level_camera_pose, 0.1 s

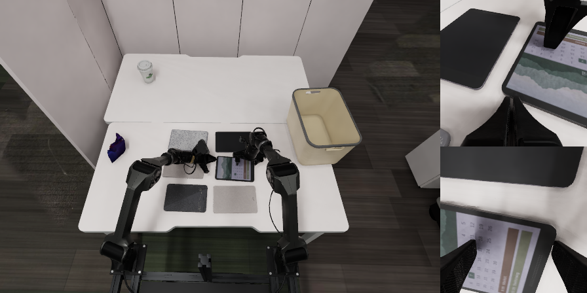R 155 1079 598, -11 99 -1, 99 11 5, 88. L -9 1086 620, 79 56 25, 31 -1 -95, 4. Camera 1096, 2 84 54, 100 -2 0
R539770400489599499599511505088 L498771405579556525531499405004

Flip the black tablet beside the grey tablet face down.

R531768400485599503599515508087 L502774400580556520527496404003
